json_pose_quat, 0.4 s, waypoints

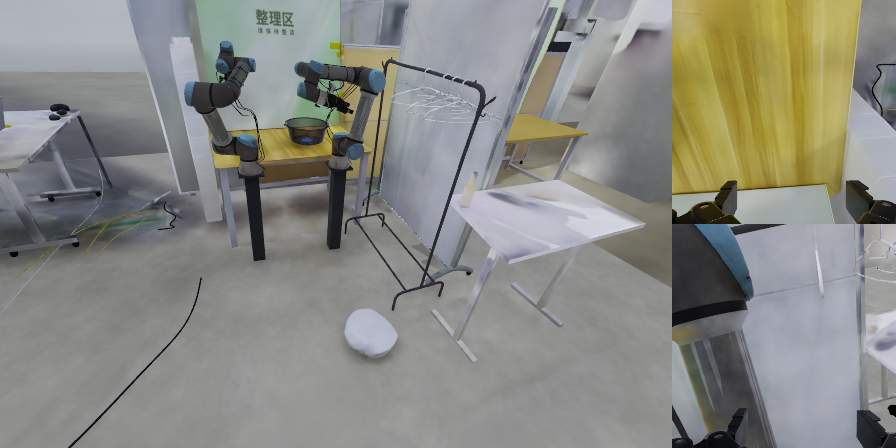R -211 -280 1164, -3 -95 -32, -98 10 -19, 88. L 375 355 1147, 47 -2 -88, 1 100 -2, 87. Camera -1921 381 1577, 78 -28 -55, -30 -95 6
{"right": {"position": [-0.211, -0.280, 1.164], "rotation": [0.375, 0.504, -0.638, 0.445], "gripper": 0.088}, "left": {"position": [0.375, 0.355, 1.147], "rotation": [0.244, 0.000, 0.970, -0.010], "gripper": 0.087}}

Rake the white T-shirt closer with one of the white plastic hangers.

{"right": {"position": [-0.310, -0.343, 1.232], "rotation": [0.407, 0.563, -0.563, 0.447]}}
